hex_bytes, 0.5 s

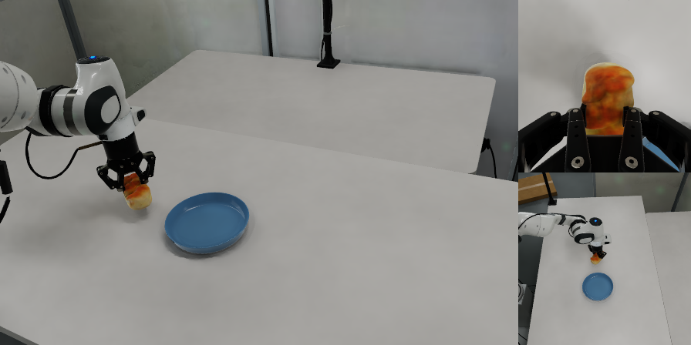R -375 707 965, 0 100 -1, 92 0 40, 42. Camera 761, -5 57 82, 100 10 0

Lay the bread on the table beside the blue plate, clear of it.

7FE8058B9800800800F9D
